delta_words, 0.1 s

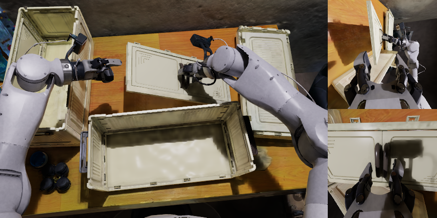R 83 813 453, -48 82 32, 87 49 5, 40. L -157 688 405, 82 45 36, 48 -88 2, 70. Camera 938, 0 94 35, 100 0 0

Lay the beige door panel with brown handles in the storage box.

R right 6 up 11 away 2 tipleft 3 close 40 L right 9 down 9 away 2 tipaway 0 close 1
